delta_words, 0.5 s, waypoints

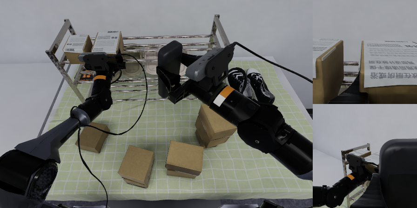R 26 265 302, -69 -1 73, 73 0 69, 62. L -195 394 528, -1 -13 99, 100 -1 1, 77. Camera 749, -3 82 58, 100 3 0

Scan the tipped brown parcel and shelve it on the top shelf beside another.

R tipaway 0 close 41 L down 2 tipaway 0 open 13
